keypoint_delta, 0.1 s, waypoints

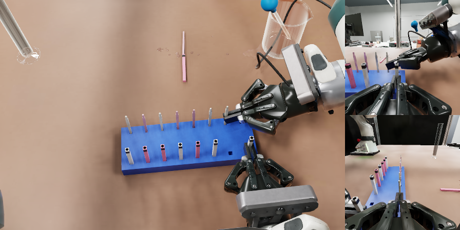R 92 651 392, -92 37 -9, -9 1 100, 4. L 123 656 316, -8 16 98, 100 0 8, 6. Camera 706, -4 85 52, 100 5 0

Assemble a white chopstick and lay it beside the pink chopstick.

R500479499500502506500502497 L500480500494500500506500501
